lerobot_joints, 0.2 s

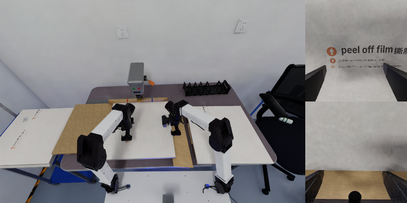R joints 34 117 99 -70 -4 -57, 324 -63 79, -3 9 -100, 100 3 -3, 87. L joints -15 93 76 -73 0 -107, 279 225 110, -2 0 -100, 100 4 -2, 87. Camera -119 55 863, 67 2 -75, 0 -100 -3
{"right_j1.pos": 34.3, "right_j2.pos": 117.0, "right_j3.pos": 99.4, "right_j4.pos": -70.1, "right_j5.pos": -3.9, "right_j6.pos": -56.5, "right_grip.pos": 99, "left_j1.pos": -15.3, "left_j2.pos": 93.0, "left_j3.pos": 76.2, "left_j4.pos": -73.0, "left_j5.pos": -0.5, "left_j6.pos": -107.4, "left_grip.pos": 99}

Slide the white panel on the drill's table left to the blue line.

{"right_j1.pos": 38.7, "right_j2.pos": 121.8, "right_j3.pos": 106.7, "right_j4.pos": -68.1, "right_j5.pos": -8.2, "right_j6.pos": -53.1, "right_grip.pos": 100, "left_j1.pos": -15.3, "left_j2.pos": 92.9, "left_j3.pos": 76.2, "left_j4.pos": -73.0, "left_j5.pos": -0.5, "left_j6.pos": -107.4, "left_grip.pos": 100}
